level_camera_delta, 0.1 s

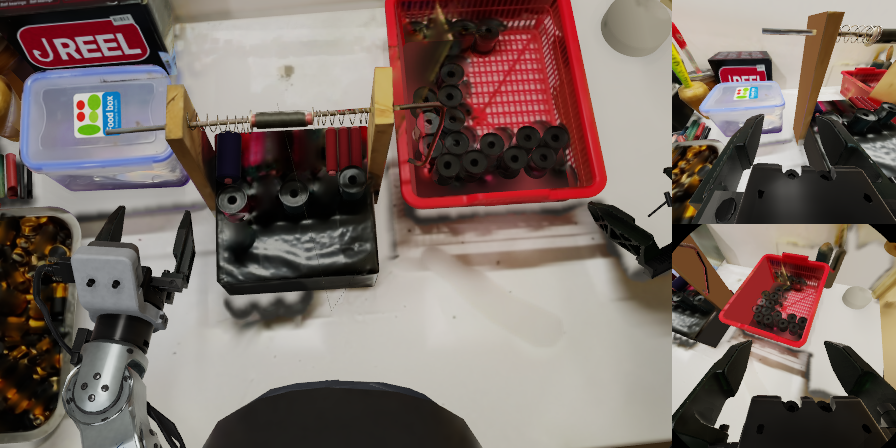R 277 532 192, -37 62 69, 91 9 41, 82. L -177 570 179, 9 21 97, 100 0 -10, 59. Camera 710, 0 96 29, 100 0 0

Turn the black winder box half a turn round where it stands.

L522500513500499499498
